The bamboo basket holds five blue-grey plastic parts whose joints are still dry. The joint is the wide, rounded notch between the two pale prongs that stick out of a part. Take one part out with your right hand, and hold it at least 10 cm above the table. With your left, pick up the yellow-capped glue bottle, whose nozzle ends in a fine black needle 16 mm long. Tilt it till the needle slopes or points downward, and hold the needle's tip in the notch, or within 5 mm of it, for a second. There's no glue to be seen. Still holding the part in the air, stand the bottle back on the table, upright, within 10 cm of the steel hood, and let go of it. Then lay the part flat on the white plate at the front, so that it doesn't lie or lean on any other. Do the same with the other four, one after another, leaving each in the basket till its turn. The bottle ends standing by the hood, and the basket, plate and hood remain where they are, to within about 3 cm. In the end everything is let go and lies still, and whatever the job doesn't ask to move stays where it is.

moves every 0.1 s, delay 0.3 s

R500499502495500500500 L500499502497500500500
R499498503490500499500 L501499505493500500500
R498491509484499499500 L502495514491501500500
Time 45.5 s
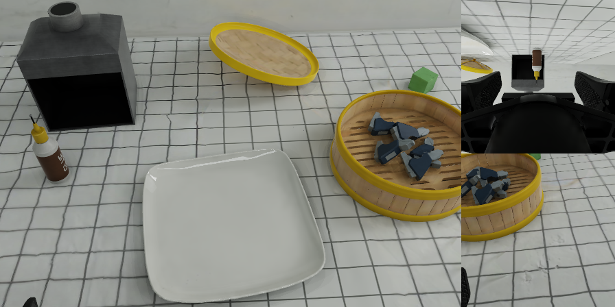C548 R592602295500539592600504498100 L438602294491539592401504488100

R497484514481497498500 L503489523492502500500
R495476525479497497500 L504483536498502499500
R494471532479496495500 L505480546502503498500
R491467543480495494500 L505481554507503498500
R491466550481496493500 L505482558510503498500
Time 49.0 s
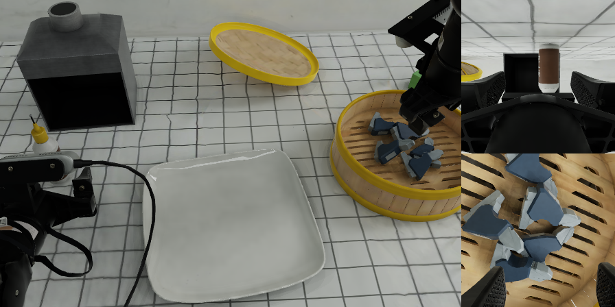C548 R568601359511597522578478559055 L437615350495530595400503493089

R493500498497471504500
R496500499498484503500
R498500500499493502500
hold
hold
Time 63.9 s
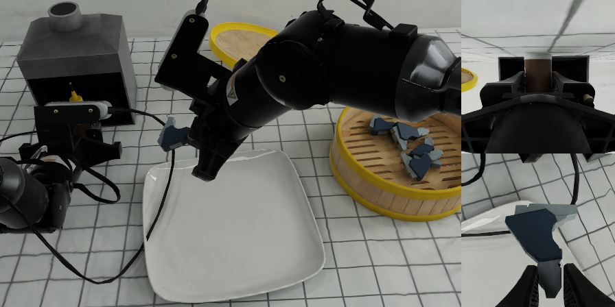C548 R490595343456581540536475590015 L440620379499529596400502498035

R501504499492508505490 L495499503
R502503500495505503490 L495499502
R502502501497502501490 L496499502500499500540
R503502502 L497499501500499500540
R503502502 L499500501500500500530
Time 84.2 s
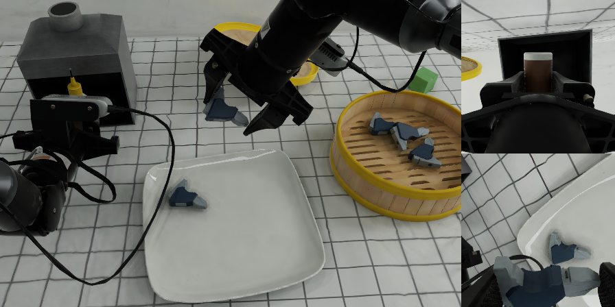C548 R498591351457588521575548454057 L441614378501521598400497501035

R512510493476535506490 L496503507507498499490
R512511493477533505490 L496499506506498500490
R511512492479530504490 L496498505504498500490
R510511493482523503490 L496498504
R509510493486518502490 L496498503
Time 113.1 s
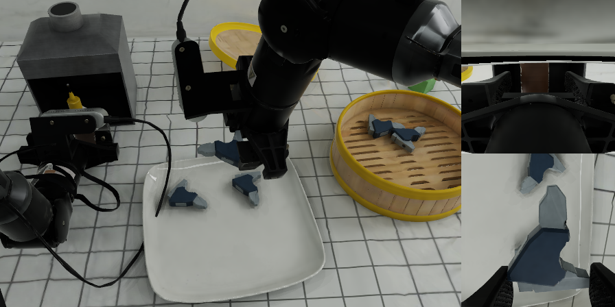C548 R504596341480595525482471594046 L439619379497517599400502497073

hold
hold
L501498500
L501498500
hold
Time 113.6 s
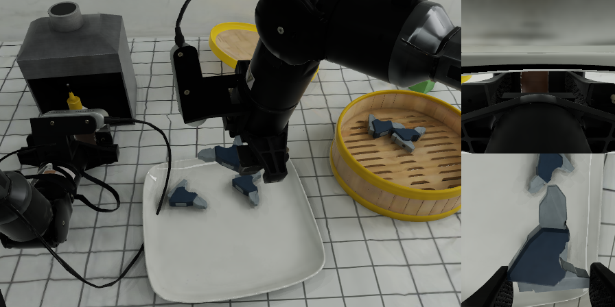C548 R504596340481595523481473594046 L439620379497518598400502497073

hold
R501515498497500498490
R502530497494500495490
R503550496491500491490
R504565494488500488490
R505561495489500489490
R504550496491500492490
R502535498495500495490
R501526500497500497490
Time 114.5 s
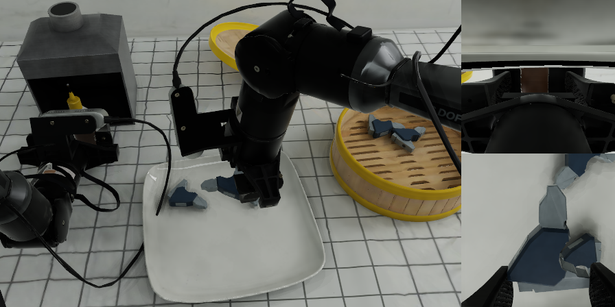C548 R504612339491599514478485596046 L439620379497518598400502497073

R500515501
R499507503
R499501504
R498498504
R499499503
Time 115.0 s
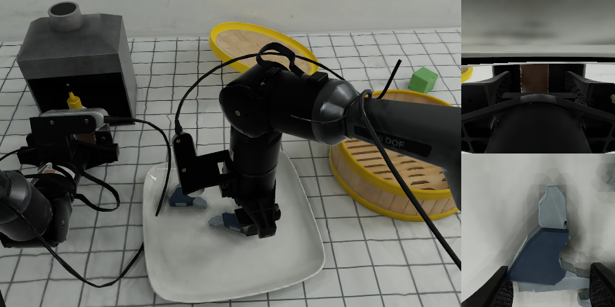C548 R506626337499600505477494597046 L439620379497518598400502497073

R499499503
R499499502
R500499502
hold
hold
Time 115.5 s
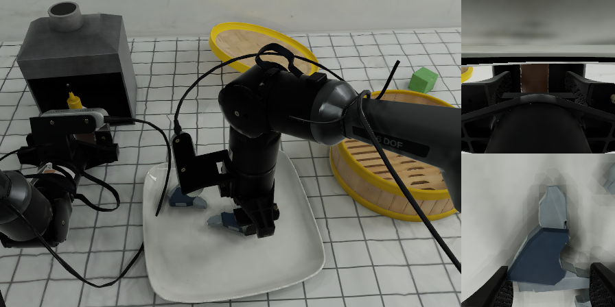C548 R505626337498600506477494597046 L439620379497518598400502497073

hold
R501500500500500500514
R500500500500500500514
R500500500500500500511
hold
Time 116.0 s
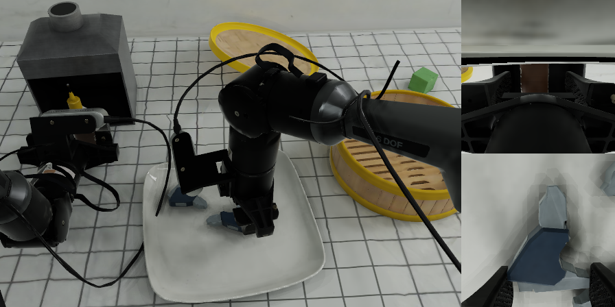C548 R505626337498600506477493597047 L439620379497518598400502497073

hold
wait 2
R502486500501500501500
R503472500503500502500
R520465508504497501496
R538465516504494499500
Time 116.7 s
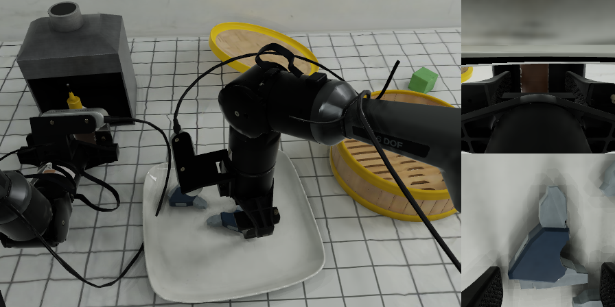C548 R505625338497600507477493597059 L439620379497518598400502497073

R558471525504491496500
R570476530504490494500
R574479532504489493500
R575481532504489492500
R575485532504489492500
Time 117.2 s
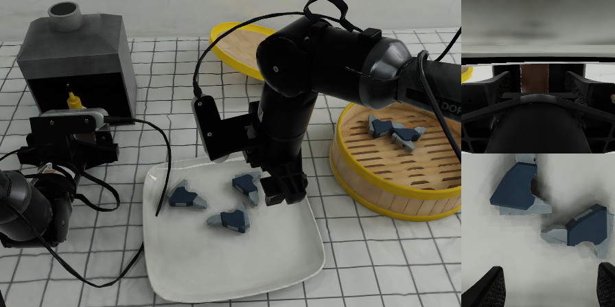C548 R515613344494599513471486595056 L439620379497518598400502497073

R575489532504489491500
R576494532502489491500
R576498532502489490500
R574500531501489490500
R571503532501489490500
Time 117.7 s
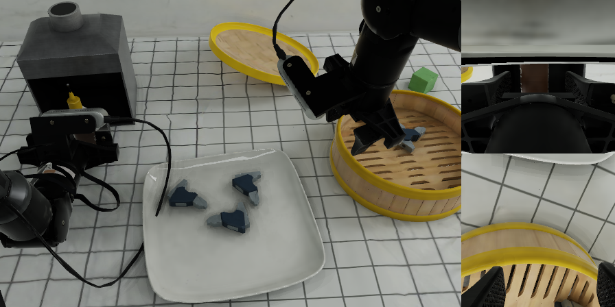C548 R543606360499598519456482588056 L439620379497518598400502497073

R557506525500491492500
R545506519500493493500
R526505510499496495500
R513503504499498497500
R505503500
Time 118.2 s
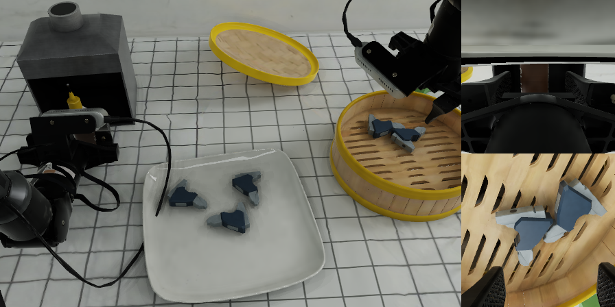C548 R570605373506597523443484581056 L439620379497518598400502497073

R502503499
R502503498
R502503498
R502502499
R501502499
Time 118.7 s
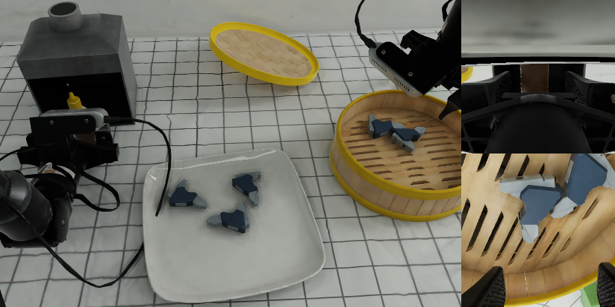C548 R574606375508597524441485579056 L439620379497518598400502497073

hold
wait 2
R501510498497501500475
R503520497495502500475
R504526498494502500487
R504527498495502500500
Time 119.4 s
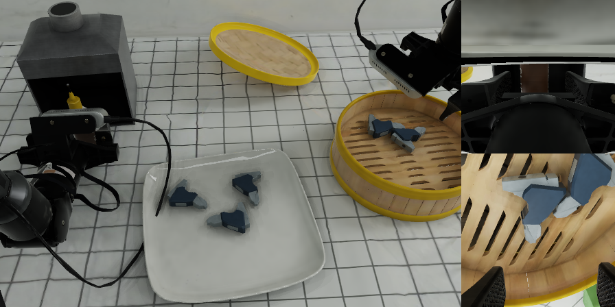C548 R574606375509597523441486579050 L439620379497518598400502497073

R504523500496502500500
R503520501
R503519502
R503518503
R502513503
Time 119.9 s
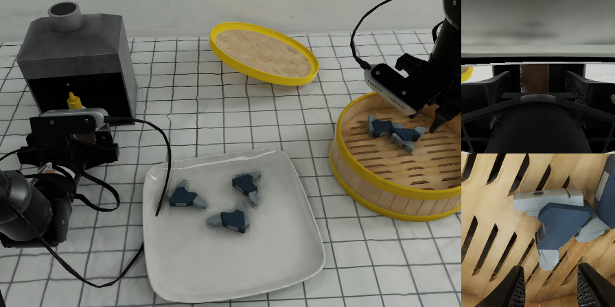C548 R575615374510598516441493580031 L439620379497518598400502497073

R502508502
R501504502
R501502502
R502502501
R501502501
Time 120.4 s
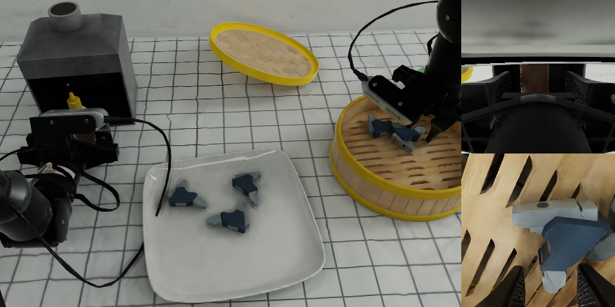C548 R576620375510598514441494580031 L439620379497518598400502497073

hold
hold
hold
hold
R500500499500500500468
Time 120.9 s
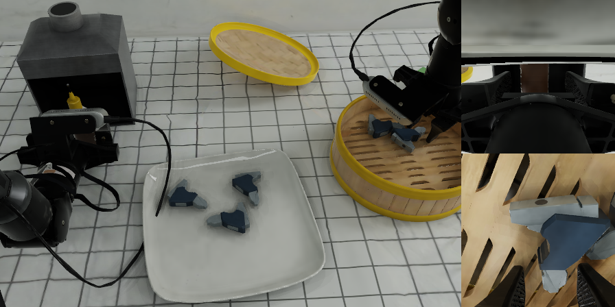C548 R576621375510598515442493581031 L439620379497518598400502497073

R500500500500500500468
R500500500500500500483
R500500500500500500485
R500499500500500500485
R500500500500500500485
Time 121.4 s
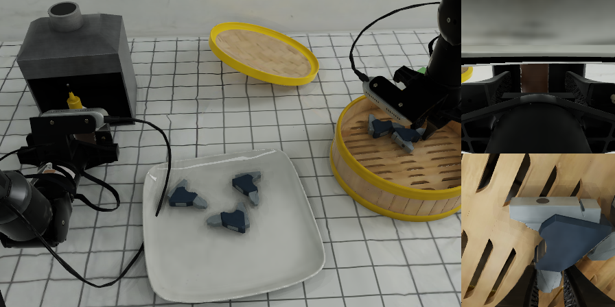C548 R576621375510598515442493581015 L439620379497518598400502497073

R499488499501500500490
R499477499502500501490
R495466498504507506490
R492457497505514512490
R488456497506525520490
R484459496505532525490
R482462496503536528490
R481465494500536530490
